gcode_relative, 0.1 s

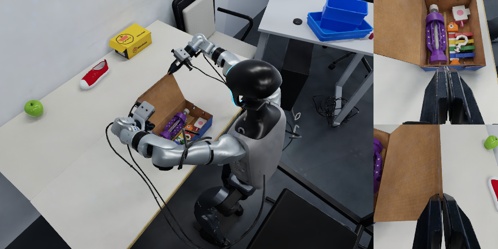R 424 -78 212, 26 78 -56, 91 -1 41, 3. L 299 162 190, -1 -70 -71, -100 0 1, 0. Camera -145 516 958, 37 -46 -81, -78 -63 0

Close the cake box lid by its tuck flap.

T1 G91 G1 X-0.6 Y2.5 Z0.7 A0.1 B-0.6 C0.3 S0.0
